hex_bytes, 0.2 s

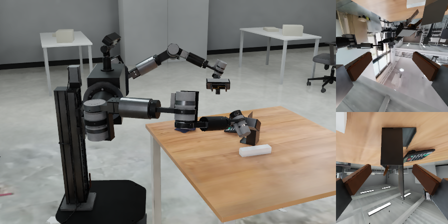R 437 738 1779, 43 53 73, -87 1 50, 73. L 299 603 2034, -6 1 -100, 100 0 -6, 74. Base. Head -14 36. Camera 851, 0 34 94, 100 0 0

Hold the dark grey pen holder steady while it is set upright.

done
